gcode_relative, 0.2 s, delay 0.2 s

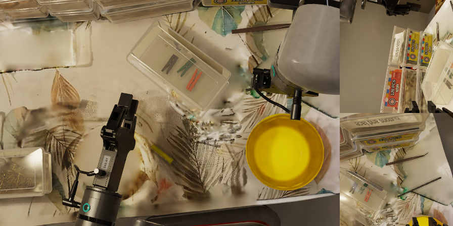R 279 -152 144, 4 -1 -100, -25 -97 0, 25. L 290 79 111, 94 -34 -8, -14 -14 -98, 24. Camera 146 -45 856, 16 8 -98, -11 -99 -10

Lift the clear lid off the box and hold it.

T1 G91 G1 X0.1 Y-0.9 Z0.6 A0.0 B0.0 C0.0 S23.5
T2 G91 G1 X-4.1 Y-6.5 Z-3.9 A2.2 B-1.4 C-0.7 S23.4
